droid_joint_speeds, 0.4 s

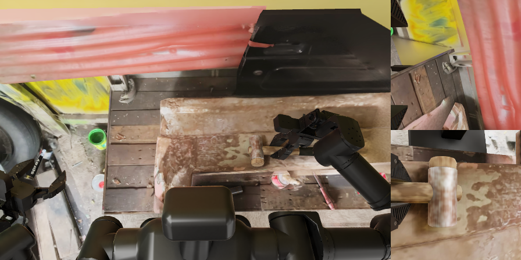R joints 11 -78 -15 -133 -16 47 88, 317 -293 212, -13 36 -93, 99 -4 -15, 31. L joints 37 25 82 -146 27 66 -72, 266 454 301, 76 -30 -58, -36 -93 1, 108. Camera 11 1 1297, 34 -1 -94, -3 -100 0

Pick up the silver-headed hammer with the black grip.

[-0.13, -0.28, -0.42, -0.10, -0.45, -0.22, 0.36, 1.00, 0.00, 0.00, 0.00, 0.00, 0.00, 0.00, 0.00, 0.00]
